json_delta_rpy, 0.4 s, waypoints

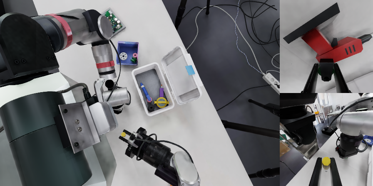R 96 -61 225, -60 73 -33, 80 56 -20, 18. L 117 93 25, 0 0 -100, 66 75 0, 35. Camera 182 -23 918, 6 14 -99, 91 -40 0

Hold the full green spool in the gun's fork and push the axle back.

{"right": {"position": {"x": 0.1, "y": 0.1, "z": -0.2}, "rotation": {"roll": 0.0, "pitch": 0.1, "yaw": 0.0}, "grip": 0.00}, "left": {"position": {"x": -0.7, "y": 1.4, "z": -0.2}, "rotation": {"roll": 0.1, "pitch": 0.3, "yaw": 0.0}, "grip": 0.52}}
